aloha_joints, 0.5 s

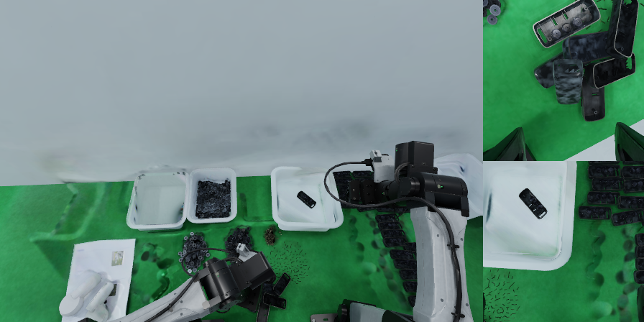R joints -13 76 99 -84 -6 -10, 274 -273 307, 49 1 -87, -1 -100 -1, 98. L joints -65 57 52 -70 -1 -44, 84 63 139, 13 -23 -97, -35 -92 17, 58. Camera -55 77 884, 62 -2 -78, -4 -100 -1
[-1.131, 0.994, 0.906, -1.221, -0.021, -0.775, 0.59, -0.222, 1.329, 1.720, -1.459, -0.109, -0.179, 1.00]

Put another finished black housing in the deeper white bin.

[-1.151, 1.100, 0.743, -0.975, -0.060, -0.819, 0.60, -0.222, 1.329, 1.720, -1.459, -0.109, -0.179, 1.00]
